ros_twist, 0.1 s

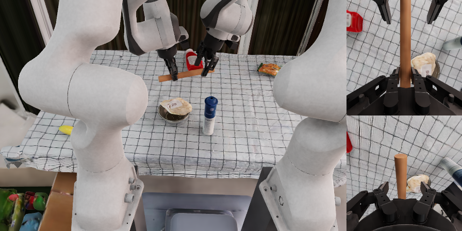R 570 -23 178, -13 35 -93, -95 -31 1, 72. L 541 87 168, 6 -20 -98, -95 -32 1, 23. Camera -447 65 903, 71 2 -70, 2 -100 0

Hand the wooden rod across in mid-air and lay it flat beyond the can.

right_twist: {linear: {x: 0.000, y: 0.000, z: 0.000}, angular: {x: 0.00, y: 0.00, z: 0.00}}
right_gripper: {position: 0.072}
left_twist: {linear: {x: 0.001, y: 0.000, z: -0.004}, angular: {x: 0.00, y: 0.00, z: 0.00}}
left_gripper: {position: 0.000}
